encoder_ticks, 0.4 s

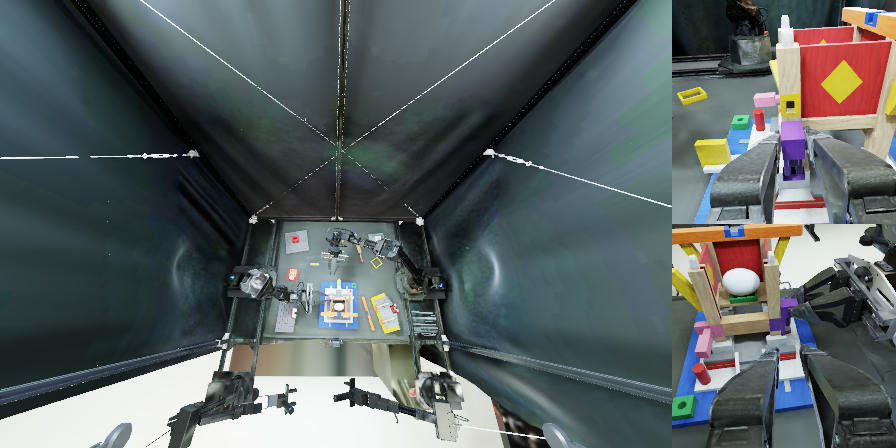R joints -27 42 -19 69 102 -119, 28 22 155, -96 12 -23, 12 99 1, 14. L joints -26 21 58 -27 -81 6, -98 54 105, -1 -100 0, -100 1 0, 16. Camera -180 15 1234, 43 -1 -90, 1 -100 1
1736,2523,1835,2838,3204,696,14,1748,2287,2704,1742,1126,2114,16

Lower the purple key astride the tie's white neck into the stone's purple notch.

1736,2523,1836,2838,3204,696,15,1748,2291,2703,1743,1121,2113,4
